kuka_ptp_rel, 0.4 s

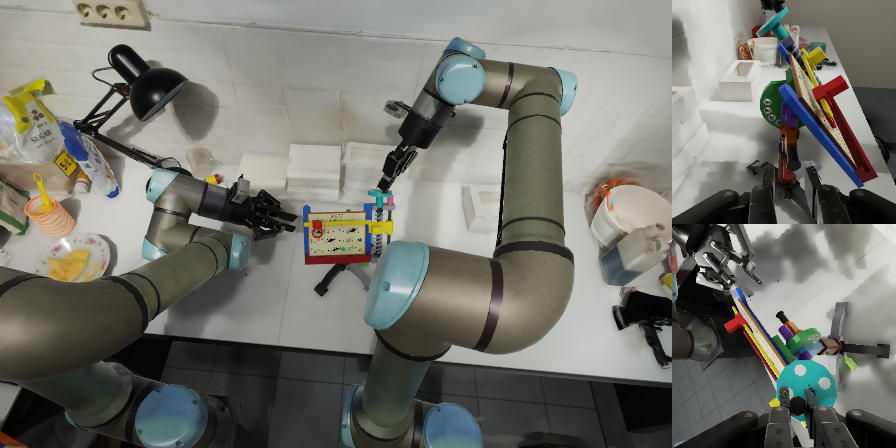R joints 80 -77 70 -56 -71 110, 488 -129 360, -38 40 -83, 71 -45 -54, 14. L joints 80 -86 129 -160 -146 -120, 444 93 241, 9 -86 -50, -100 -10 -1, 27. Camera -96 -38 1053, 56 2 -83, 6 -100 2

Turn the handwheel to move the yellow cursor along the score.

R: PTP_REL {A1 1.74, A2 0.13, A3 0.13, A4 -0.83, A5 0.82, A6 1.63}
R: GRIP(0.0)
L: GRIP(27.2)
